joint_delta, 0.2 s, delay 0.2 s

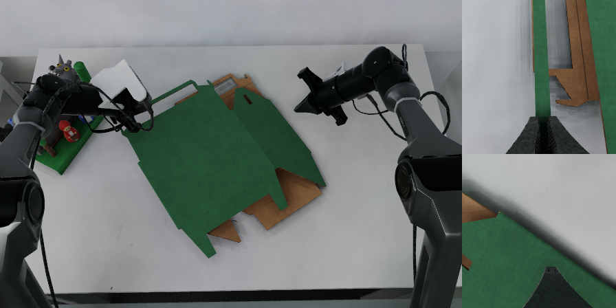R joints 3 133 -106 39 65 19, 482 -143 57, 12 59 -80, -51 -65 -56, 0. L joints 3 116 -82 -54 51 93, 470 197 87, 38 -54 -75, -83 -56 -2, 9. Camera 4 -3 850, 42 1 -91, 0 -100 -1

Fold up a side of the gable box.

R499491502502505501500 L500500502481499499491
